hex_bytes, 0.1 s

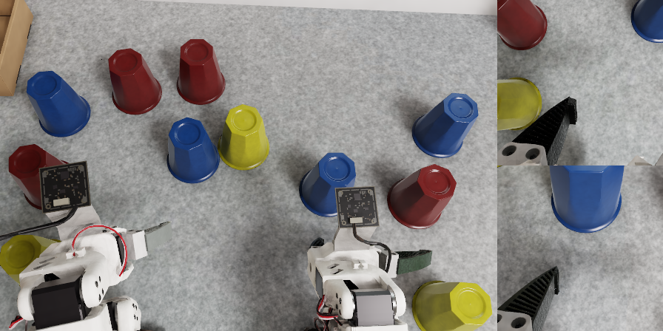R 114 525 132, -3 85 53, 100 2 3, 111. L -136 463 125, -11 85 51, 98 1 20, 73. Camera 559, 2 91 41, 100 -2 0

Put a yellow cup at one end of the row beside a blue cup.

80080080080080080000081D7387E78EA82D698579
